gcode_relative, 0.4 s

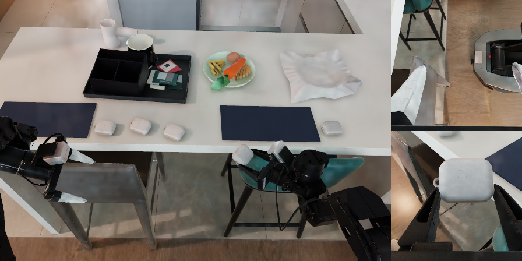R 458 -121 44, 55 80 -22, 82 -57 0, 59. L 339 291 94, 7 -83 -56, -100 -8 0, 100. Camera 5 15 751, 61 2 -79, 6 -100 2

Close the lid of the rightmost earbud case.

T1 G91 G1 X14.8 Y-54.8 Z2.0 A-2.8 B2.3 C-7.3 S19.0
T2 G91 G1 X0.0 Y0.0 Z0.0 A0.0 B0.0 C0.0 S101.0
